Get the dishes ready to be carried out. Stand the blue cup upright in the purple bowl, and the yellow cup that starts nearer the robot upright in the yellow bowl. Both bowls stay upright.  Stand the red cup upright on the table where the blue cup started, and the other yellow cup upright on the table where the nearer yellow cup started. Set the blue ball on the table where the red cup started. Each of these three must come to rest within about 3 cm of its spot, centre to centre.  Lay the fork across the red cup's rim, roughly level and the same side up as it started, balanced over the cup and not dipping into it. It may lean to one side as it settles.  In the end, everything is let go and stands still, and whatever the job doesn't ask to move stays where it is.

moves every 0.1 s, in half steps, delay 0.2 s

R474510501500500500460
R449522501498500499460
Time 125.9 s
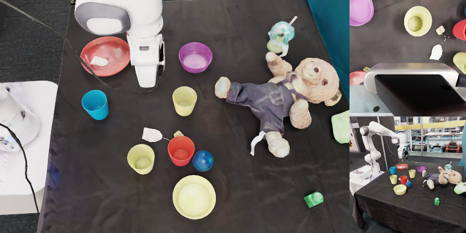C563 R483663370499600498504498400080e367581363

R433526501497500498468
R436524500497500498487
R440524500497498498500
R442524501495498497500
R439524502495500497500
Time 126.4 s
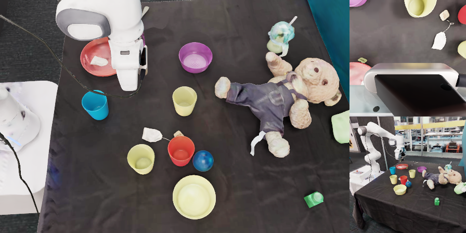C563 R471668370498600497505497400033e358581363

R437524501495500497500
R438524499495498497500
R437524501495498497500
R442526501495500497500
R447526500
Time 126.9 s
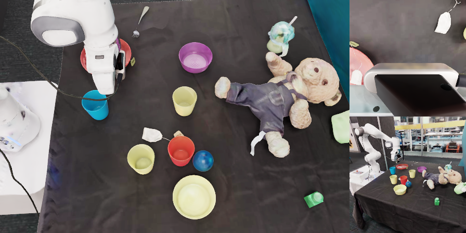C563 R454676371500600492506492401032e343582363

R468518500497500498500
R478518499
R482522499
R479524497
R482516499498500499500
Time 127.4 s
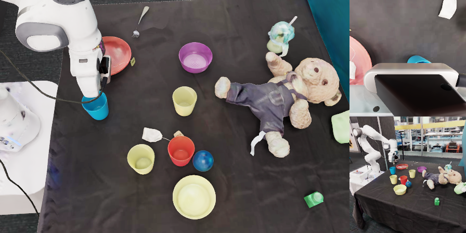C563 R444682371500599489506489401032e334585362

R487512499
R490512501
R491512500
R491510500
R491508500498498499500
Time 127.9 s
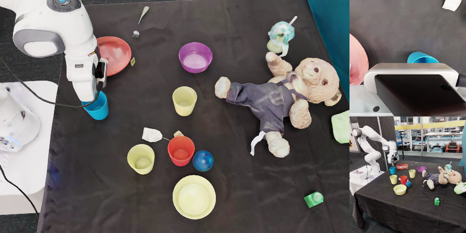C563 R440686370500599489506489401032e332585362

R491508500
R495504502
hold
hold
hold
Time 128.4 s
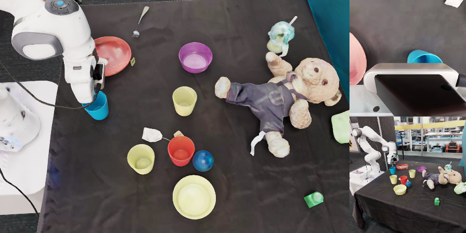C563 R438688370500599488507488401032e332585362

R500524496
R500550491
R503556490
R506538494
R504512498498500499467
R499504497498500499467
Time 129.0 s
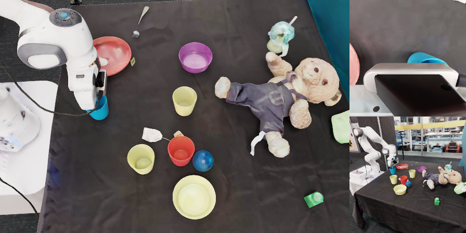C563 R438696369500599488507488401032e337584363

R501502498500502500484
hold
hold
hold
R500488500
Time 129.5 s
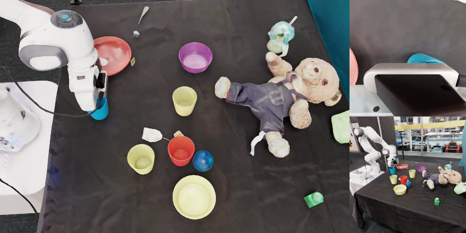C563 R439697369501599488506488401004e338583363

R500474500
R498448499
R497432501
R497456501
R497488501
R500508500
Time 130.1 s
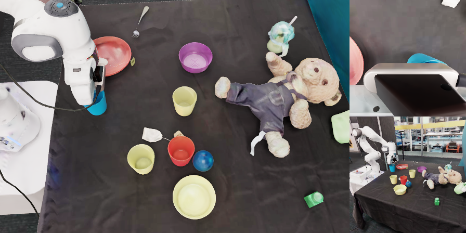C563 R439687369501599488506488401003e331585363

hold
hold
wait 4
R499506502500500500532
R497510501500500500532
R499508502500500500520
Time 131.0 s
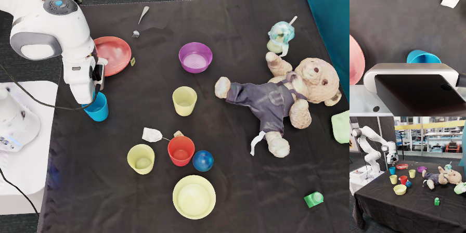C563 R439687369500599488506488401005e330586362

hold
hold
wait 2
R500526496498500499500
R502550492
R503554490
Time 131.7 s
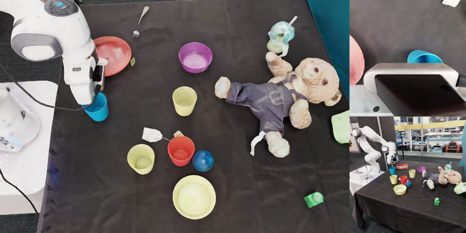C563 R438689369500599488506488401031e332585362

R504536493
R500512496499498497469
R498504499499498497469
R499500497498500499485
hold
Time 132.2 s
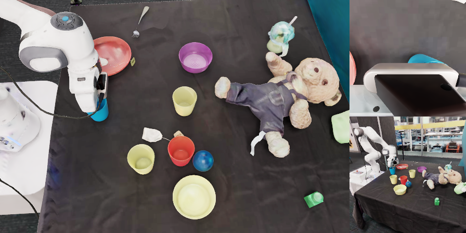C563 R439698368501599488507488401015e339583363

hold
hold
R499486497
R498472499
R498446499
R497434501
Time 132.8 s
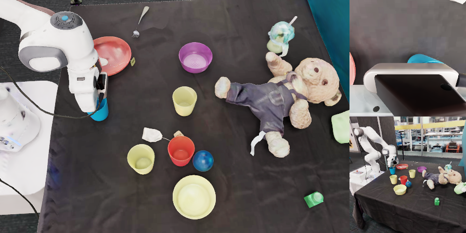C563 R439696368501599487506487401004e338584364

R496458502
R496490502
R499508502
hold
hold
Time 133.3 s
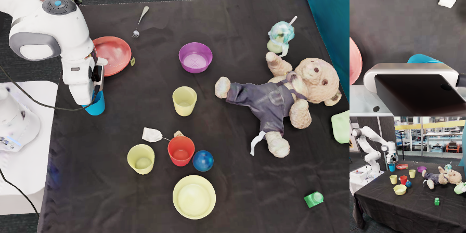C563 R438687367501599487507486401004e330586363

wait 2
R512478507
R525456517
R540454527
R548472534
R555490536
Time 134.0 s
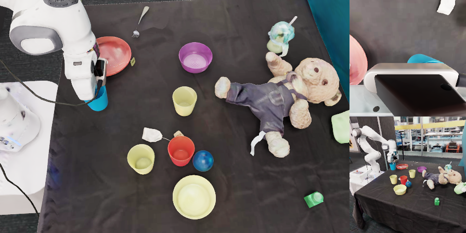C563 R442681370502599487507487401004e331586363

R560490536
R557492537
R557496537
R557498537
R557496537
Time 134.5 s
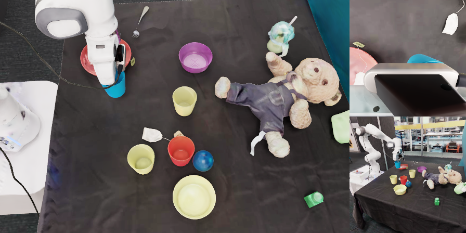C563 R455678378501599487507487401004e345582364

R557496537
R557496537
R558496535
R558496535
R558496535
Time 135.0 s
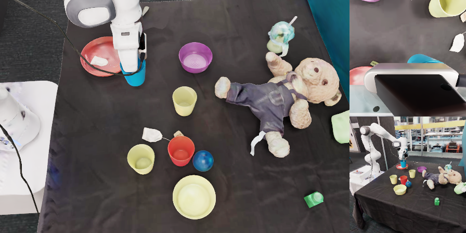C563 R471677389501599488507488401004e363581367

R557496537
R555496536
R555496536
R558496535
R560496536
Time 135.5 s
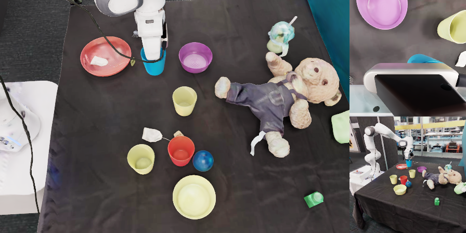C563 R485676398501599488507488401004e377583369

R558496535
R557498537
R557500537
R557502537
R556508534
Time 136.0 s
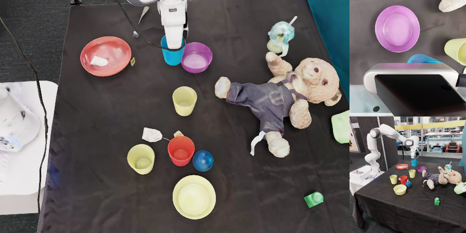C563 R501676408501599488507488401004e394589372

R556512534
R553526532
R549534530
R533544519
R519544511
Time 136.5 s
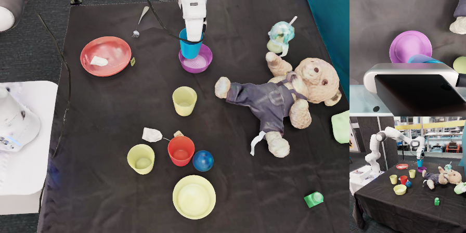C563 R515681418501599488507488401004e408598375

R511534504
R508528502
R504524500
R500522500
R500518500
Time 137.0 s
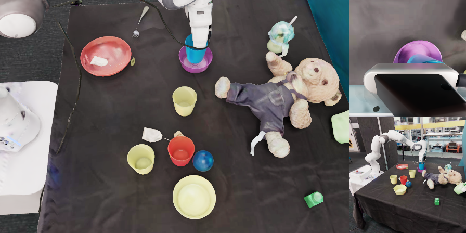C563 R519691420500599487507487401004e414604377

R500514500
R503514499
R501516498
R500512500
R500508500
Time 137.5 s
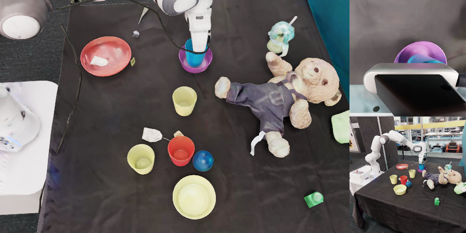C563 R519695420500599487507487401004e415605378

R502504501
R503504499501500498519
R503502499501500498519
R500502500500500500512
hold
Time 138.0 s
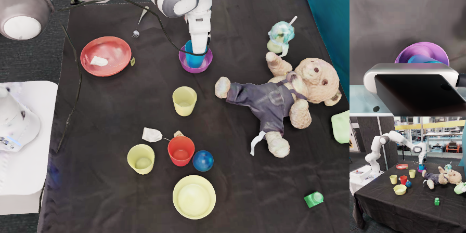C563 R519697420501599488507488401015e416606378

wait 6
R501472503
R500444504
R494430490500498500510
R489440475500496500510
R487464454500492500505
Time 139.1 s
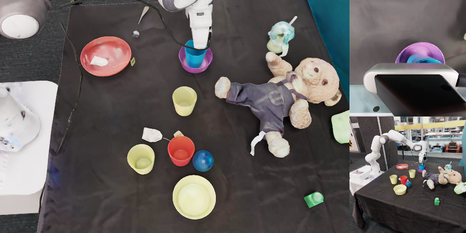C563 R519690420501599487507487401024e414604377

R483474444502490501500
R482482439502490501500
R482488439501490498500
R482496439501490498500
R483498437503490499500
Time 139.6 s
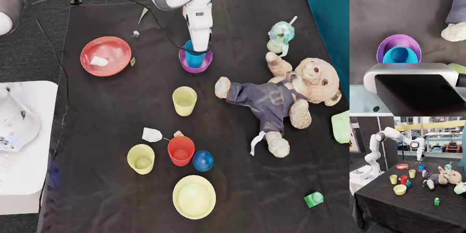C563 R517681407502599487515487402031e407597373

R484498436502490501500
R484500438500490500500
R482500439501490498500
R483500437501490498500
R482500435503490499500
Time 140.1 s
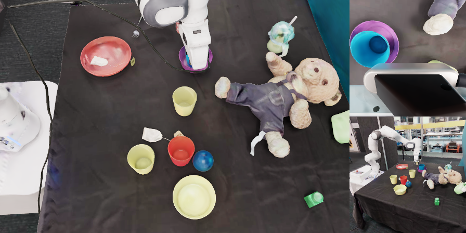C563 R513680392503599487523487404031e401593368

R484500438502488501500
R483500437500488500500
R483498437501490498500
R482500439501490498500
R483500437501490498500
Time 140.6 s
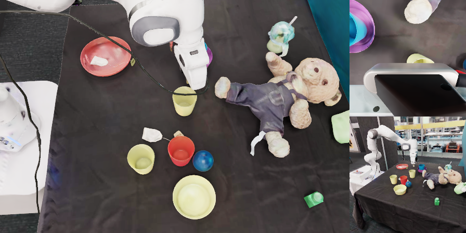C563 R509680373504599488534487407031e396589364

R483500440501490498500
R484498438503490499500
R483500437502490501500
R484500438500490500500
R483502440501490498500
